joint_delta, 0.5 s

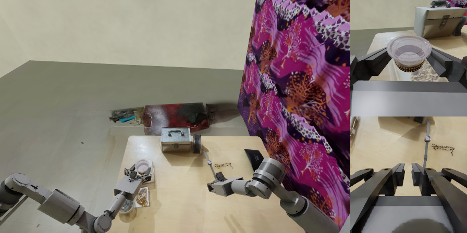R joints 110 -81 -117 -107 10 89 31, 461 -179 112, 45 17 -88, 35 -94 -1, 15. L joints 55 77 20 -73 36 77 -133, 577 180 58, 88 -22 -42, -24 -97 0, 71. Torso joints 45. Base. Camera 104 -1 886, 73 0 -68, 0 -100 0

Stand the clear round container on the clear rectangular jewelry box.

R500500500500500500500497 L503506502515500495492496
